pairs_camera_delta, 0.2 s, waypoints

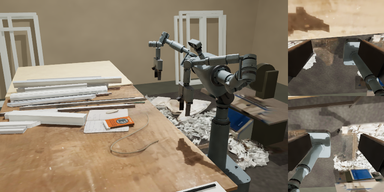R 128 -173 2386, 0 94 34, -25 -33 91, 87. L 260 98 1640, -1 94 34, -25 -33 91, 88. Base. Head 0 31. Camera 830, 0 -94 -34

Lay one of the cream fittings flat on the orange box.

R: position x=+0 y=+0 z=+0 rotation rx=-0.2 ry=+0.0 rz=+0.1 | L: position x=+0 y=+0 z=+0 rotation rx=+0.0 ry=-0.6 rz=+0.4 | base forward=+18 left=-7 turn_left=-1.1 | head pan=+0.0 tilt=-0.1
